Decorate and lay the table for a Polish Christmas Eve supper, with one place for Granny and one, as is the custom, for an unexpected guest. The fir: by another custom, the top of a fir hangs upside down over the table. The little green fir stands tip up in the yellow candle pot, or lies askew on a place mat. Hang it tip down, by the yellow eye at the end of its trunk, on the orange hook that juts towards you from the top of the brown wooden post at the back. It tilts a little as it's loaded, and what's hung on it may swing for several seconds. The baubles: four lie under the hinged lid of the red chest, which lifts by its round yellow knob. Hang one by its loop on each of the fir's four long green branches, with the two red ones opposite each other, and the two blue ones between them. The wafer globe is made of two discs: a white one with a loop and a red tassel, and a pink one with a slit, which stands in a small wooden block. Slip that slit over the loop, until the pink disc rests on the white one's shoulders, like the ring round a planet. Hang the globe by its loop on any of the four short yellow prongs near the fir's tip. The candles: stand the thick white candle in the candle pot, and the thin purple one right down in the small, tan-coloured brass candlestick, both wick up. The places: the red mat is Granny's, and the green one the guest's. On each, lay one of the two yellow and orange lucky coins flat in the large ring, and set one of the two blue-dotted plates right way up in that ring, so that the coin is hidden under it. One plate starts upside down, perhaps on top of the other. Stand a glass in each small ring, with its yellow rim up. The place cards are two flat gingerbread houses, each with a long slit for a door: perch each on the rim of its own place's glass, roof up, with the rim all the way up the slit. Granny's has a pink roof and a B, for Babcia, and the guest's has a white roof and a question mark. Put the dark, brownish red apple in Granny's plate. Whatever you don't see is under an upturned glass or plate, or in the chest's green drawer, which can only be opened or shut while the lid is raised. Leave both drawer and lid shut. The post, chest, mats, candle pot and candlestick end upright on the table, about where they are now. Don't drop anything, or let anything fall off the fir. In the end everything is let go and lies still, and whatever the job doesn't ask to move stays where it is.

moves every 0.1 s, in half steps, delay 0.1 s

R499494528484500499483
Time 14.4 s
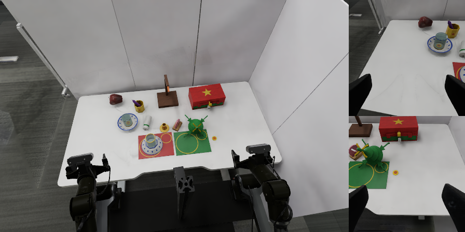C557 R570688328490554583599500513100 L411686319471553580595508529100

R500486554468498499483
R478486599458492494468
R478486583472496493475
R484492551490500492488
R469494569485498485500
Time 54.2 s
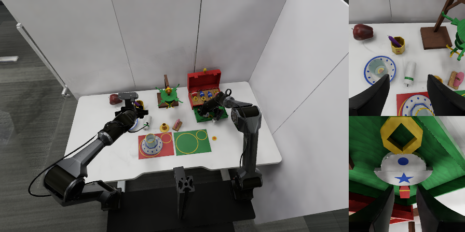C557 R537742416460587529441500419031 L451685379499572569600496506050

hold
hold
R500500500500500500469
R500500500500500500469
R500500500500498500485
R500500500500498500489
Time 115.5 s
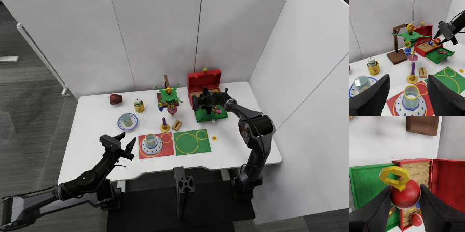C557 R531712407468580551497445584037 L450679340542526587590498457050

R446476450459548574490
R442476453457546574490
R436480453453544574490
R434482455449542574490
R432484457447540572490
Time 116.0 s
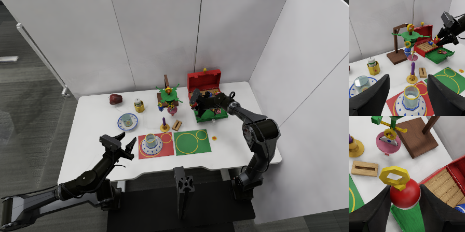C557 R520708399446572544546482587037 L450679340542526587590498457050

R432486459445536568490
R445490466456526554490
R455492472464518540490
R471498481479506523490
R481502485487500513490
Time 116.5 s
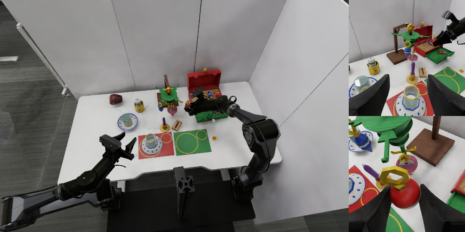C557 R513704395432562540563521574037 L450679340542526587590498457050

R485504487492498508490
R489506487494498504490
R489506487496496504490
R489506487496496504490
R490504490
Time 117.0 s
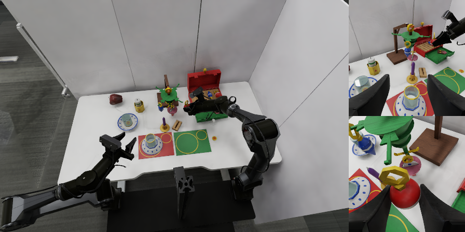C557 R512705394431562538563525573037 L450679340542526587590498457050

R492502494
R496502496
hold
hold
hold
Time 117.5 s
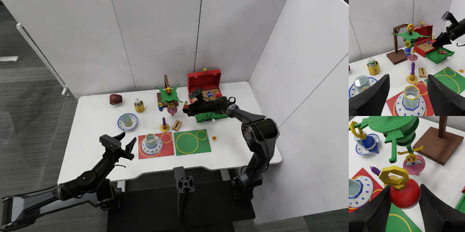C557 R511705393430561537562526574037 L450679340542526587590498457050

hold
R494498506
R486496509502500498490
R479496515
R479492521
R485496525504504498490
R487498525504504498490
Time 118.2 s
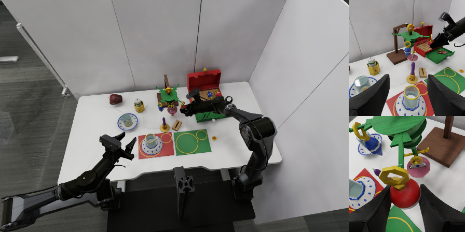C557 R507706394429561535561527575037 L450679340542526587590498457050

R487498527504504498490
R487496527504504498490
R489498526506504498490
R493500522506504498490
R495496520506502498490
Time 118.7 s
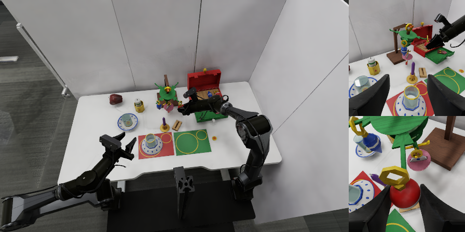C557 R504708396430562535561527574037 L450679340542526587590498457050

R499490518506502498490
R499488516506504500490
R501488514506504500490
R501488514506504498490
R501488514506504498490
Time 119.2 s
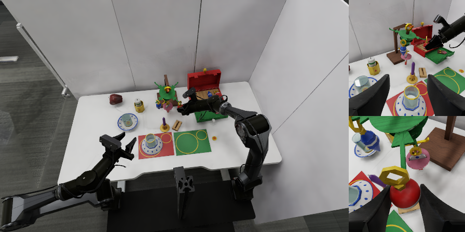C557 R504708397430562535561527575037 L450679340542526587590498457050

R499488512
R500490508
R502494504
hold
hold
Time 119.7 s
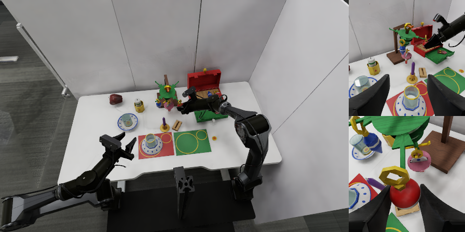C557 R504707398431562537562525574037 L450679340542526587590498457050

hold
hold
hold
hold
hold
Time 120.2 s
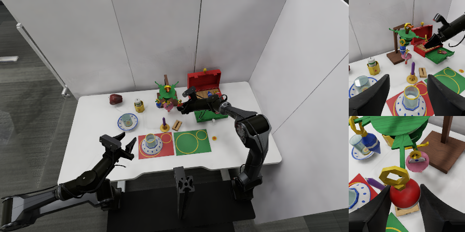C557 R504707398431562538562525574037 L450679340542526587590498457050

hold
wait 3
R506498496
R510494492
R517494489
R519498485
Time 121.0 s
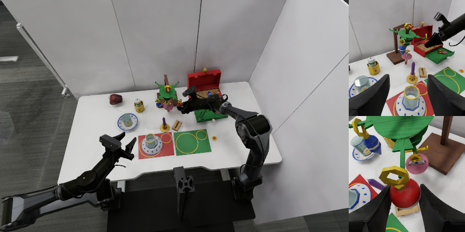C557 R504705398431561539562524575037 L450679340542526587590498457050

R523506481
R525510479
R525510477
R523508477496496500490
R521508477496496502490
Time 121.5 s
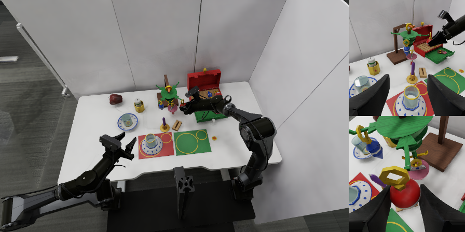C557 R508704395431561539563523574037 L450679340542526587590498457050

R521508477494496502490
R515508481
R509508486
R505510488
R504512490
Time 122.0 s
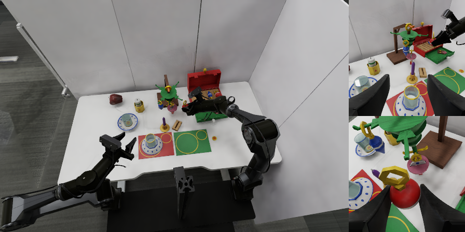C557 R510703394431561539562523575037 L450679340542526587590498457050

R504512490
R504512490
R502510492
R502506494
R500504498
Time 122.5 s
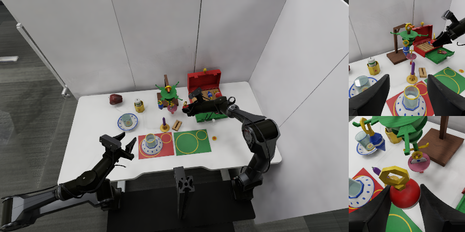C557 R510704393430561537562525575037 L450679340542526587590498457050

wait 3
R497500512
R495500522
R493498532
R490496536502500500490
R493496526
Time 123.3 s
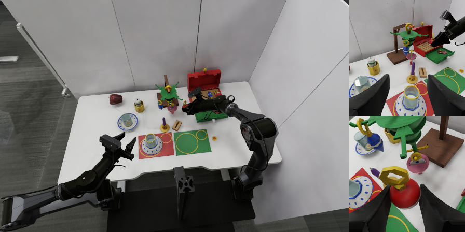C557 R509705396430562536561525575037 L450679340542526587590498457050

R495496516
R498498508
R498496508
R498498506
R498498506
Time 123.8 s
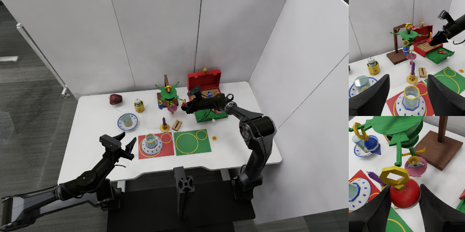C557 R509704397430561537561524575037 L450679340542526587590498457050

R500498506
R500498504
hold
hold
hold
